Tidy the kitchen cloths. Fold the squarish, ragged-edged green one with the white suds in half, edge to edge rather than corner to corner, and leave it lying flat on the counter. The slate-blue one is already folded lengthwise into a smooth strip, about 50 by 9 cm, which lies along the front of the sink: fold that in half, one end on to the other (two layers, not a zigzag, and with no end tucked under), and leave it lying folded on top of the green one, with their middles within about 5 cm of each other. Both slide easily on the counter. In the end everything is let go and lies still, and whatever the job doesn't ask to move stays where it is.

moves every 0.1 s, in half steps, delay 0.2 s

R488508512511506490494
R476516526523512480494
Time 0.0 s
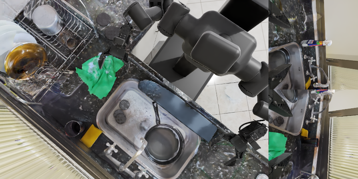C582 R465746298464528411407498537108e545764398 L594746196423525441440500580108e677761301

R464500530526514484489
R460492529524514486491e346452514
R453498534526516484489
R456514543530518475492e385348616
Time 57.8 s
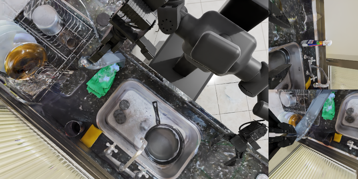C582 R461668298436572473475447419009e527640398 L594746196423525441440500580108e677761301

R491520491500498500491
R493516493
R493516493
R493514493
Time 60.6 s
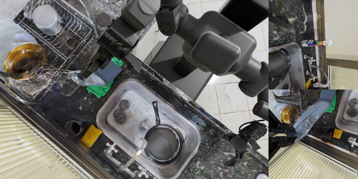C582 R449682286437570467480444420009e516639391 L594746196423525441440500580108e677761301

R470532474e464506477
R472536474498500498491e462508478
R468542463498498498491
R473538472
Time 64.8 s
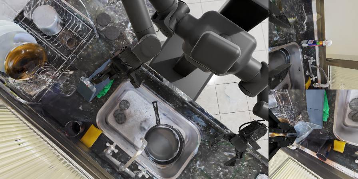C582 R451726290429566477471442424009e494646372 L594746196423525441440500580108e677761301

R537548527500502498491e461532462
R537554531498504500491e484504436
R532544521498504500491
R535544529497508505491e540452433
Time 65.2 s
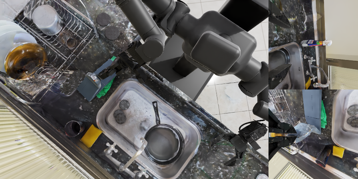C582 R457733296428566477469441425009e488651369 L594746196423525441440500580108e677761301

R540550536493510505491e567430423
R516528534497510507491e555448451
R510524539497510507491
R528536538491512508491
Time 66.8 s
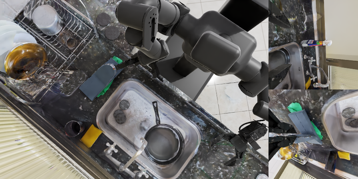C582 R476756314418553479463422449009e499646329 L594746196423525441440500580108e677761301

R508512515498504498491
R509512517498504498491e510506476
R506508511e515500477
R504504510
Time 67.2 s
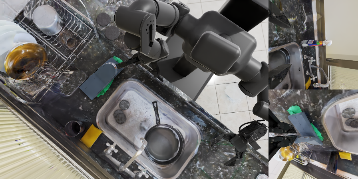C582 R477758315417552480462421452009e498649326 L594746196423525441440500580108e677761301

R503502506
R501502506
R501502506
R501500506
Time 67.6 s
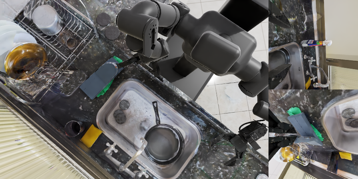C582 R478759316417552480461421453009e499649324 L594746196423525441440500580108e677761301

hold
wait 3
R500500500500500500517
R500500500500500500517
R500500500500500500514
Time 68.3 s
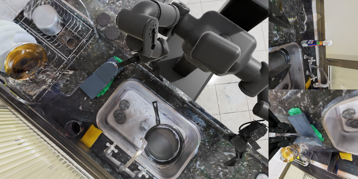C582 R478759317417552480461421453010e499649324 L594746196423525441440500580108e677761301

R500500500500500500506
hold
hold
hold
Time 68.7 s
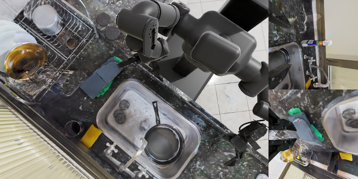C582 R478759317417552480461421453025e499649324 L594746196423525441440500580108e677761301

hold
R510510511506506487500
R522520521512510474500
R523516515510510472500
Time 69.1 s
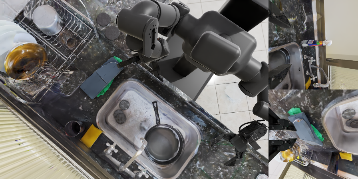C582 R478760318418555482459423452025e500648325 L594746196423525441440500580108e677761301

R523514515510510474500
R520510513510510472500
R518506511510510472500e469500584
R512480510505510479500e475500597
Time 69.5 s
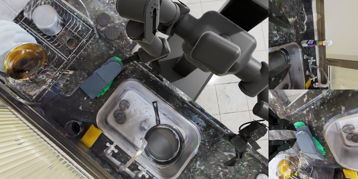C582 R484764324431572496440439448025e499643337 L594746196423525441440500580108e677761301

R515464516503508481500
R506436509500504488500
R499418506499504492500
R496410501497502496500
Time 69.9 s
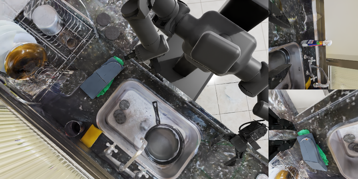C582 R487760330444582506428455448025e497642356 L594746196423525441440500580108e677761301

R496412501495502497500
R497446494e501514555
R498482488
R499498496
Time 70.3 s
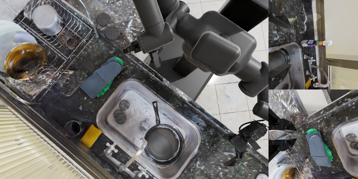C582 R487744333447585508425458449025e501641375 L594746196423525441440500580108e677761301

hold
hold
hold
hold
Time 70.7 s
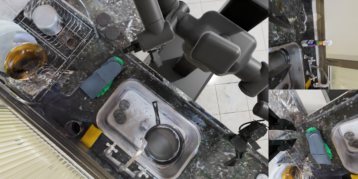C582 R487743333447585507425458449025e500642377 L594746196423525441440500580108e677761301

hold
hold
hold
hold
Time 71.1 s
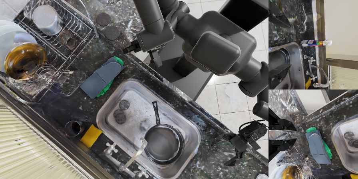C582 R487743332447585507425458449025e500642377 L594746196423525441440500580108e677761301

hold
hold
hold
hold
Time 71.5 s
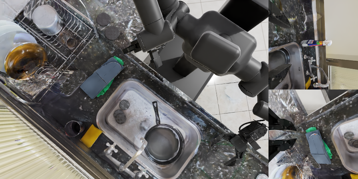C582 R487743332447585507425458449025e500642377 L594746196423525441440500580108e677761301

hold
hold
hold
hold
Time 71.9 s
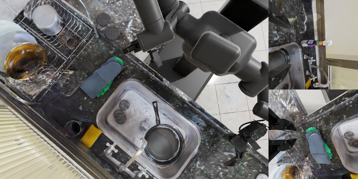C582 R487743332447585507425458449025e500642377 L594746196423525441440500580108e677761301

done
